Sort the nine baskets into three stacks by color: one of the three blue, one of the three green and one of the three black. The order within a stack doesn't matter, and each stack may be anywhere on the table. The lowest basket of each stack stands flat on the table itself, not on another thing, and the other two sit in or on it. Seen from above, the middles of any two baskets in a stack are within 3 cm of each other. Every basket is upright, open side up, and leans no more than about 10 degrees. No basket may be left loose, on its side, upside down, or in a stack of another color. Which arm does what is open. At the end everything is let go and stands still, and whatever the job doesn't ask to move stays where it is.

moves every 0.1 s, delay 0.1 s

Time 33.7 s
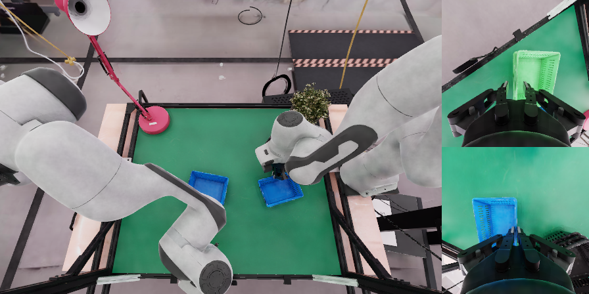C566 R554714313507597478474523594006e614559316 L480707246481597513420477555036e417573297

R494479501500500500494 L504439497
R492461502500501500494 L499425498
R476439503500506499494 L494433498
R462423503500510499494 L491447499
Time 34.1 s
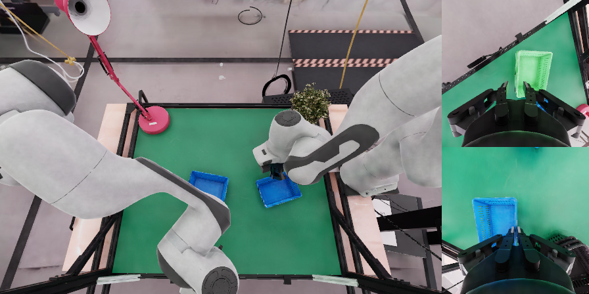C566 R550710312506597478473523593006e616558316 L484693245483598514419478554036e413570298

R441428504501515499494 L490469499498502502500
R427441506501519499494 L489486499498502503500
R419466507501521497494 L490496499498502503500
R414486509500522496494 L491499499498502503500
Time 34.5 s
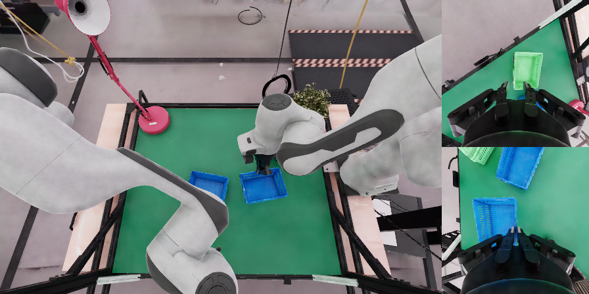C566 R531690312499597477485523596006e622557315 L484683244484598514418479554036e408566300

R410505510500522495494 L492499498498502503500
R407515510500523494494 L492499498498502503500
R415521509500520494494 L493499499
R423522508500518494494 L495499500
